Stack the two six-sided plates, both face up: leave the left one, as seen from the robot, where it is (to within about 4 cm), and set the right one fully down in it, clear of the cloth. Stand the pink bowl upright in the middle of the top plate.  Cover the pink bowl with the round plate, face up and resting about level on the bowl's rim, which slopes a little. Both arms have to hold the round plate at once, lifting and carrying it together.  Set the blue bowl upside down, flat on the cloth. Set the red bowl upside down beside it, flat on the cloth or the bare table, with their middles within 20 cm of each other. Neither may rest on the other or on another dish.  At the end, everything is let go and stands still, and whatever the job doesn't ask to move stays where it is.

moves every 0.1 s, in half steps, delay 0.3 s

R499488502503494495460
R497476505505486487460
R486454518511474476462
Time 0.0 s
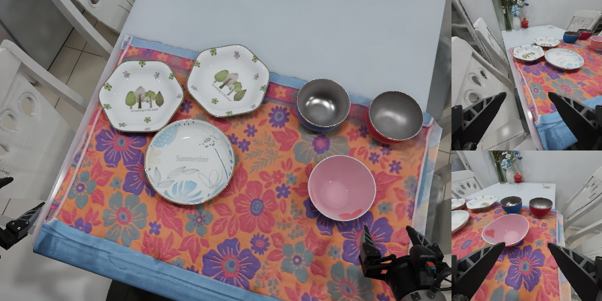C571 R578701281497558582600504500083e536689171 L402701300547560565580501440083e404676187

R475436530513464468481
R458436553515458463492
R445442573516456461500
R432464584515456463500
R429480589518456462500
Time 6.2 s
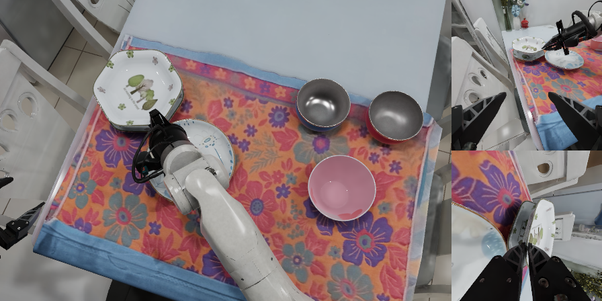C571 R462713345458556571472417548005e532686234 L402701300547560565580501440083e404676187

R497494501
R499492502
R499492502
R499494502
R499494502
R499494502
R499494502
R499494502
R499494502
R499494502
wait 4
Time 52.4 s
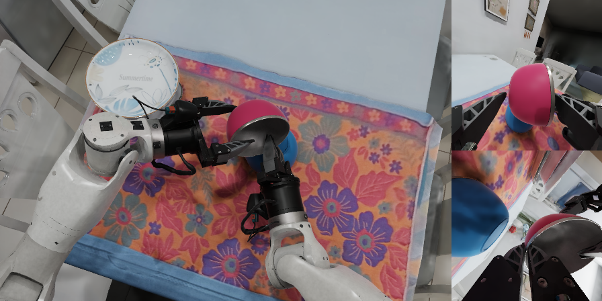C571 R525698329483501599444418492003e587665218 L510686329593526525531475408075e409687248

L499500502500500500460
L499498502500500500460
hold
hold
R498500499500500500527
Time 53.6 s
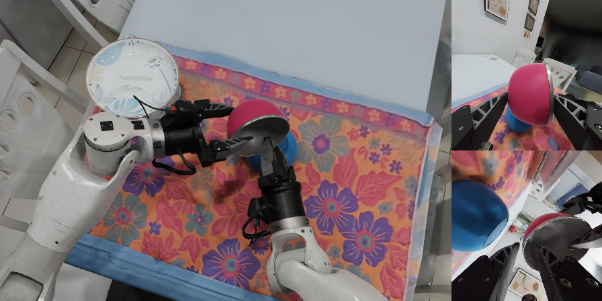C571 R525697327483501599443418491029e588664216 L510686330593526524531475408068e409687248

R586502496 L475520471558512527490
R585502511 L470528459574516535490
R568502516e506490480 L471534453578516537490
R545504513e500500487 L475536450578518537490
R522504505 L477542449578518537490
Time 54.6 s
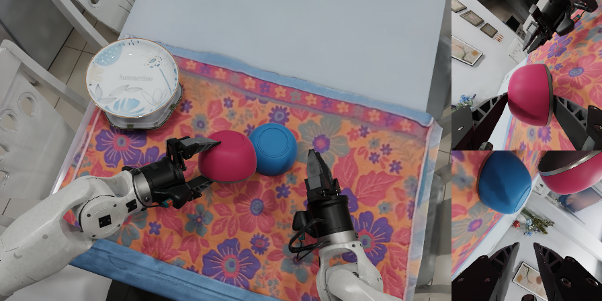C571 R547697320483501598443418491029e595657200 L497700317582535545496582443068e384672237

L495548484523506512490
L496540491506502506490
L499522497
L501512498
L503504499
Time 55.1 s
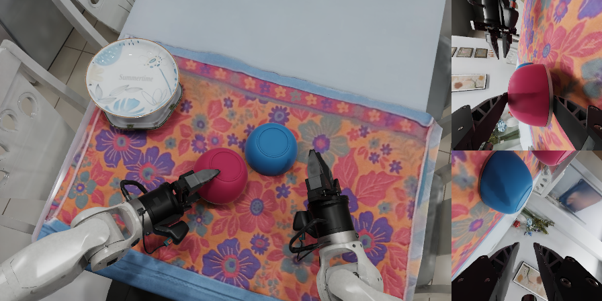C571 R548697320483502599443418492029e595657200 L495712311580531551474595482068e381671232

hold
hold
L502498496
L502498496
hold
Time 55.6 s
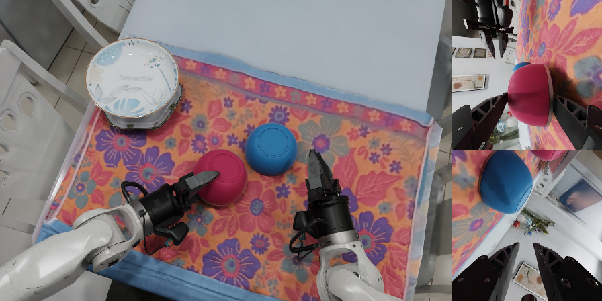C571 R548697320483502599443418492029e595657200 L495714310580531551474595483068e382671232

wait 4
L501504498497500505516
L498508499494500511516
L492512498492498514513
L490514497489498517500
L487508491490500515500
L482502491493500512500
L475502487494500511500
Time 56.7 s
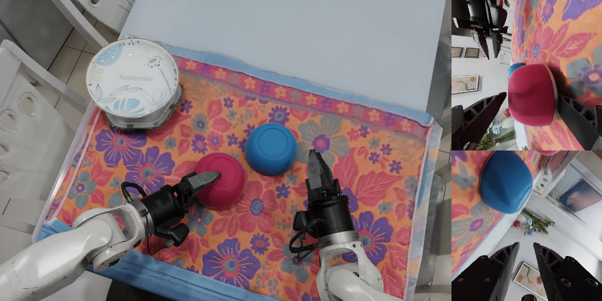C571 R548698320483502599443418492029e595657200 L494717309577541550466591478082e381670233

L472500485496500507500
L469500481
L467498480
L464486478
L460474477
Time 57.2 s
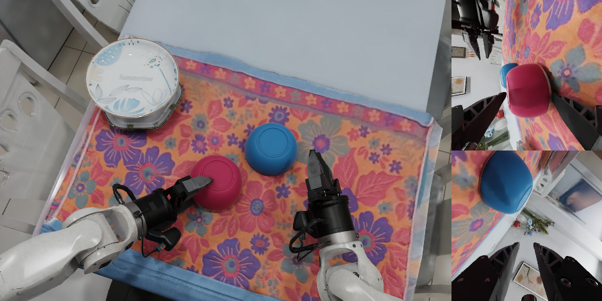C571 R548698320483502599443418492029e595657200 L489717306573550547458587473082e377665234

L467458478
L472448480
L483452484
L489464487e491424534
L494484494e497460519
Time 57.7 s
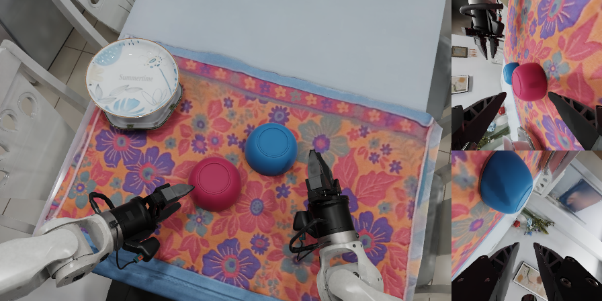C571 R548698320483502599443418492029e595657200 L479710301573550547458587473082e369648235

L500500496
hold
hold
hold
hold
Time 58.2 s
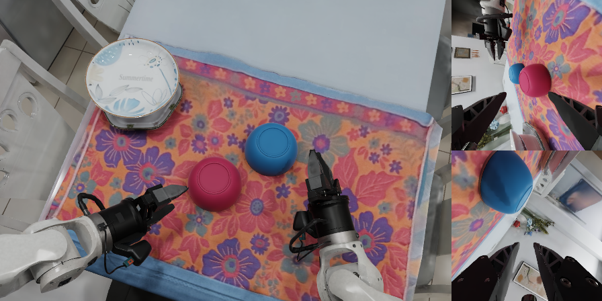C571 R548698320483502599443418492029e595657200 L477704298573550547458587473082e366634241

hold
hold
hold
hold
hold
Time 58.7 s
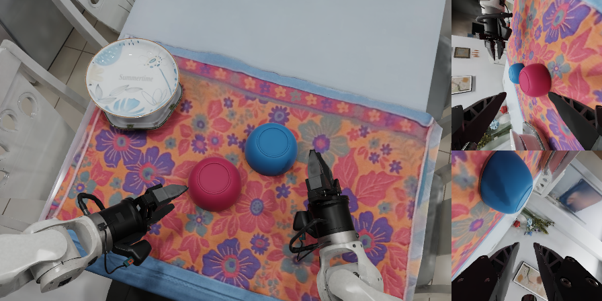C571 R548698320483502599443418492029e595657200 L477704298573550547458586473082e366634241

hold
hold
hold
hold
hold
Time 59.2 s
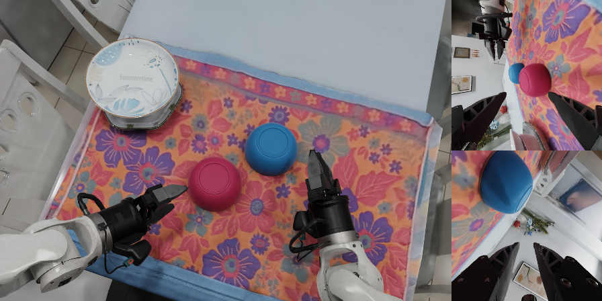C571 R548698320483502599443418492029e595657200 L477704299573550547458586473082e366634241

done
